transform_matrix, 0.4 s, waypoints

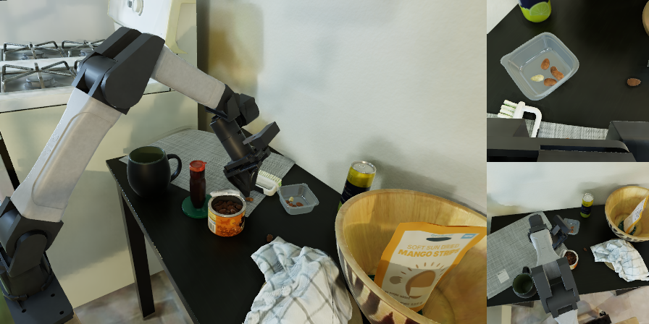R 474 -41 34, 23 -58 -78, -94 -35 -1, 29. Camera 1 -464 503, 62 59 -52, 71 -70 6
matrix: 0.269 -0.936 0.228 0.474 -0.736 -0.352 -0.578 -0.041 0.622 -0.013 -0.783 0.034; gripper: 0.029

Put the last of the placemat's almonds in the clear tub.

matrix: 0.309 -0.924 0.224 0.475 -0.750 -0.382 -0.540 -0.045 0.585 -0.001 -0.811 0.011
